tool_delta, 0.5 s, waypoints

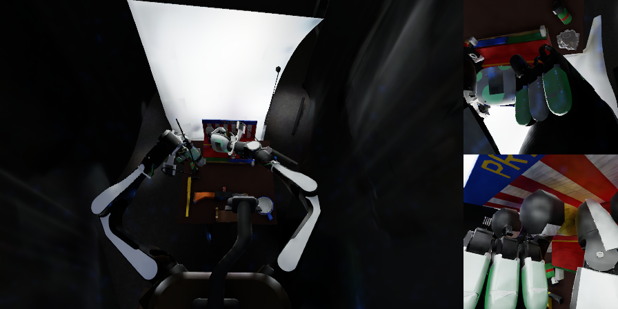R -31 967 731, 2 87 50, 100 -1 -3, 27, tips 46 97 68, 47 46 72, 21 76 6, 35 74 -11, 48 72 -25. L -133 879 524, 82 57 -1, -40 60 69, 44, tips 31 -105 74, 31 -35 77, 20 -73 13, 36 -71 1, 49 -73 -16. Camera 1123, 1 84 54, 100 -1 0

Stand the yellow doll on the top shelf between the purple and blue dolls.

R501496499502499500473 L500500500500500500506t500501500i500499500
